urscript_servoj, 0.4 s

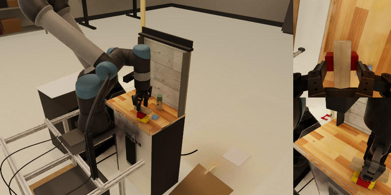R joints -236 -121 157 -126 -90 200, 220 -90 87, -1 0 -100, 97 24 -1, 48. Camera -397 -818 713, 57 64 -52, 75 -66 0
servoj([-4.1235, -2.1057, 2.7448, -2.2066, -1.5735, 3.4907])
rq_move(111)

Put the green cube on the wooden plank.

servoj([-4.1228, -2.1785, 2.7028, -2.0906, -1.5741, 3.4914])
rq_move(110)
